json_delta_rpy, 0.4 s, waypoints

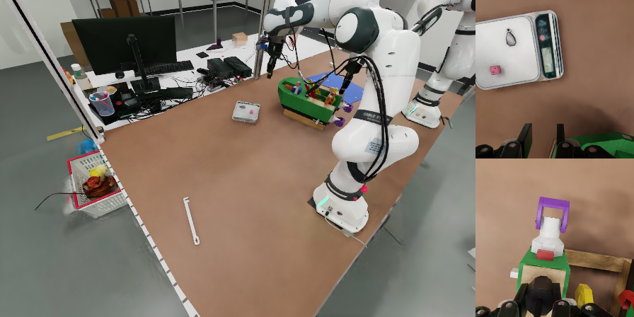R 352 -49 176, 0 0 -100, -39 92 0, 28. L 645 276 235, 2 0 -100, 50 -86 1, 28. Camera -50 1170 752, 47 -48 -74, -66 -75 7

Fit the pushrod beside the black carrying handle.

{"right": {"rotation": {"roll": 0.1, "pitch": -0.1, "yaw": 0.0}, "grip": 0.00}, "left": {"position": {"x": 25.4, "y": 173.7, "z": 10.6}, "rotation": {"roll": 0.0, "pitch": 1.5, "yaw": 23.5}, "grip": 0.32}}
